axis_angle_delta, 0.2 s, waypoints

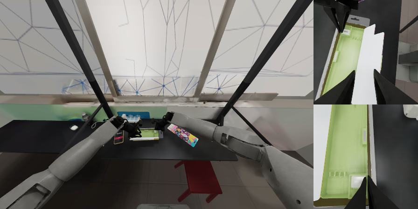R 633 75 40, -3 58 -81, 100 3 -1, 3. L 535 196 117, 4 -62 -79, -98 -19 10, 35. Base. Camera 154 60 746, 77 1 -64, 1 -100 0

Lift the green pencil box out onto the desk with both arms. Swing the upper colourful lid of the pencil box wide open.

right position: 0.0 0.0 0.0; rotation: -0.05 -0.60 -0.80 0.1; gripper: 0.0
left position: 2.4 0.5 -0.8; rotation: 0.16 -0.57 -0.81 3.0; gripper: 2.2
base: 0.0 0.0 0.0
